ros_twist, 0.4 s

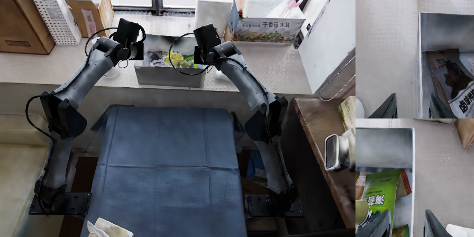R 550 -142 117, 77 -3 -64, -3 -100 1, 31. L 558 150 125, 78 -3 -63, -4 -100 0, 31. Camera -150 -23 739, 53 -1 -85, 1 -100 2

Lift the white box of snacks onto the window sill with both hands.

right_twist: {linear: {x: -0.110, y: -0.010, z: 0.077}, angular: {x: 0.06, y: -0.08, z: 0.00}}
right_gripper: {position: 0.032}
left_twist: {linear: {x: -0.113, y: 0.006, z: 0.079}, angular: {x: -0.05, y: -0.08, z: 0.00}}
left_gripper: {position: 0.032}
